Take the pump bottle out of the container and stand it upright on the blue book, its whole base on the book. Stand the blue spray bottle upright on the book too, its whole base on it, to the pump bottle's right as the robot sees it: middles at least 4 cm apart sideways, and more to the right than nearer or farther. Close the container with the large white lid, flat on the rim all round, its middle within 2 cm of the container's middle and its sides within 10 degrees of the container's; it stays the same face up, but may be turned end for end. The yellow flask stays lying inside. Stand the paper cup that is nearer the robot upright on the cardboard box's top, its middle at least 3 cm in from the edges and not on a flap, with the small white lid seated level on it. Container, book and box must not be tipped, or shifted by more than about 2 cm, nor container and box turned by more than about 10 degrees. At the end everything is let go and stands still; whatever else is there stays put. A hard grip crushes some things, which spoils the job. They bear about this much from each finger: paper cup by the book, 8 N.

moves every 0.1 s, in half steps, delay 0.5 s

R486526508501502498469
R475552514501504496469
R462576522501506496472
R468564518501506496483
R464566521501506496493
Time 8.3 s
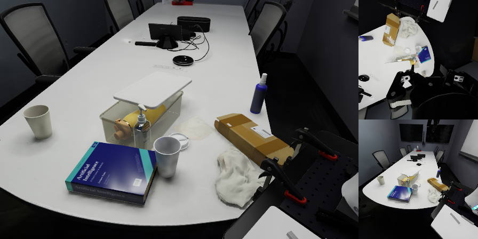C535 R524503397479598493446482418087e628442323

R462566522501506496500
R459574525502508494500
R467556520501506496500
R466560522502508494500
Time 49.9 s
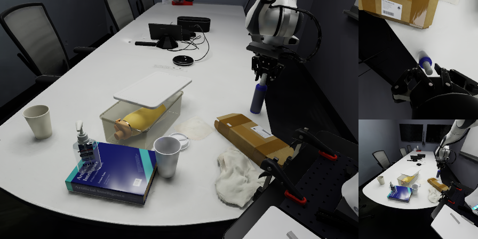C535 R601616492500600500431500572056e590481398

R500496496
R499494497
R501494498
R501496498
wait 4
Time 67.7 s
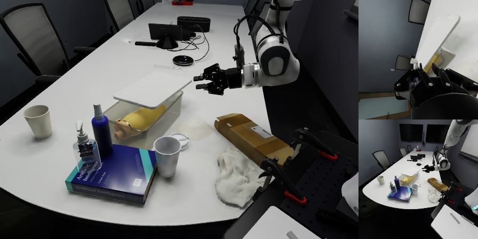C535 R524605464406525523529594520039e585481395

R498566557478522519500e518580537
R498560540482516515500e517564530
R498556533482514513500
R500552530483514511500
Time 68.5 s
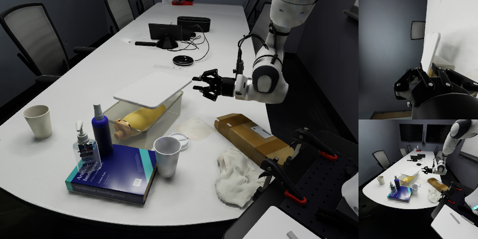C535 R524613481409510540512599504039e588498405

R500546511487508506500
R502546511487508506500
R503546510487508506500
R503544503488506504500
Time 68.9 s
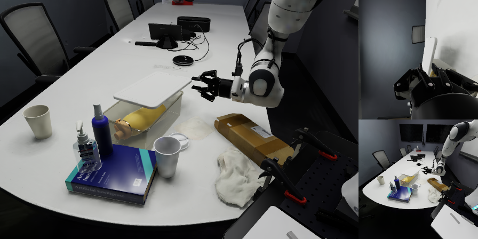C535 R523615485411506544507600500039e589502406

R503542497489504502500
R505538493489502500500
R505536493489502500500
R503534493489502500500
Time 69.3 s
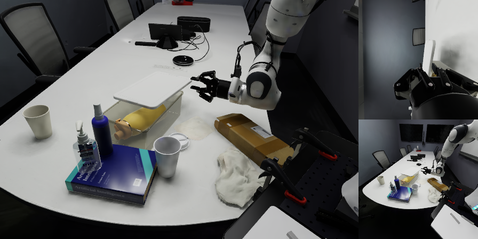C535 R522617488412504547504600498039e589505407

R503532493492502499500
R502524494494502498500
R501516498
R499506502
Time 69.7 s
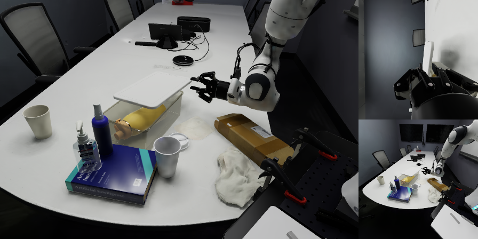C535 R522618489412504548503600497039e589507408

hold
R499498502
R500496500
hold
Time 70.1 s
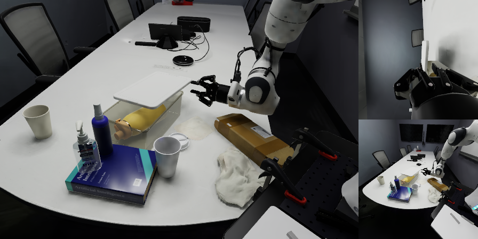C535 R523622487413505548502600494039e589508408

hold
R501496498
R501496498
R501496498
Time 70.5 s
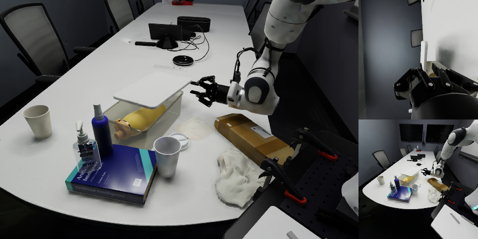C535 R523622488413506549503600493039e589509408

R501496498
R501496498
hold
R501498496
R501500496
R500500494
R500500496
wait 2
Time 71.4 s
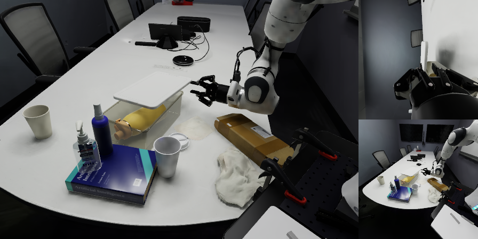C535 R523622488413506549503600493039e589508408

hold
hold
hold
R484502509
R471504515
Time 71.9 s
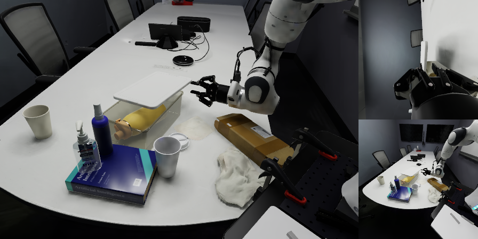C535 R523622488413506549503600493039e589508408

R463504520
R460506526
R469508525
R476512525
R480514525
R481518523
R481518523
R478520524
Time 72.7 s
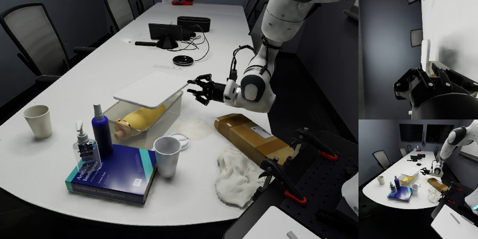C535 R518620489413506548504600493039e588508407

R479520522
R484520520
R489520517
R494520517
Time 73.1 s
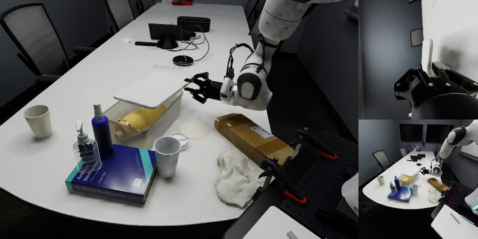C535 R516620491413507548504600493039e586508407

R496518516
R497518514
R497516514
R496516511
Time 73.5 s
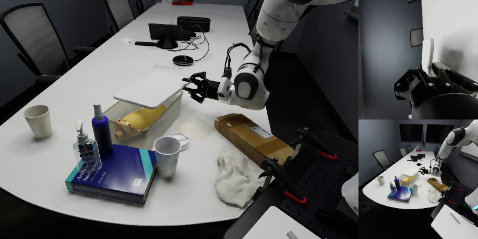C535 R514620492413507548504600493039e586509407

R496512509
R498506506
hold
hold
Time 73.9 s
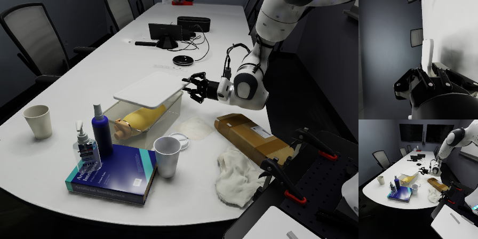C535 R513621492413507548504600493039e586511407

R501496498
R501496498
R501498496
R501498496
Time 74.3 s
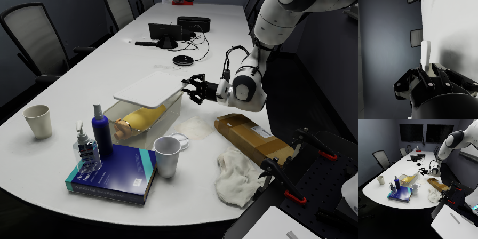C535 R513623494413506549503600493039e585513407

R501498496
R501498496
R501498496
R501498496
hold
hold
hold
hold
R501496498
R500496500
R500496500
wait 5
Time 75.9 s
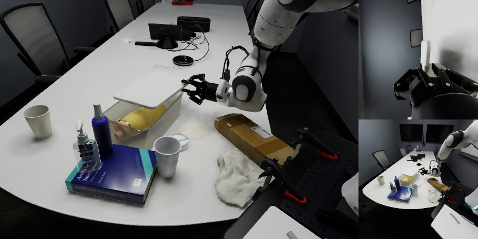C535 R513623493413506548503600493039e585513407

R500500500500500500460
R500500500500500500460
R500500500500500500464
R502500501500500500474
R502500501500500500485
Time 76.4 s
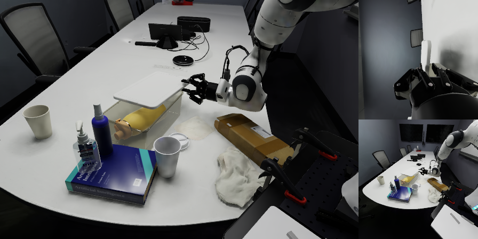C535 R513622493413506548503600493039e585513407

R502500501500500500486
R500500500500500500487
R500500500500500500487
hold
